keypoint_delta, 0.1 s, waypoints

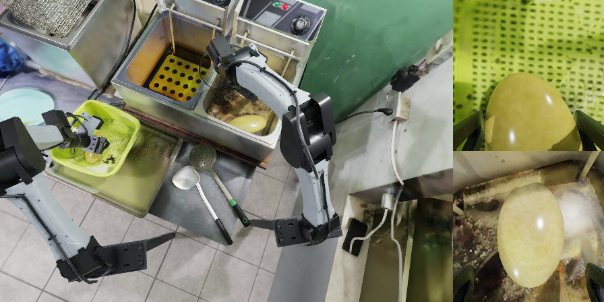R 109 665 446, 36 83 44, 78 -1 -62, 98. L -474 901 308, 10 94 32, 94 2 -34, 79. Camera 926, 6 96 29, 100 -6 0

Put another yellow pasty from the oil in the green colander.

R499515504496501502502501496 L500500500504500498496500502
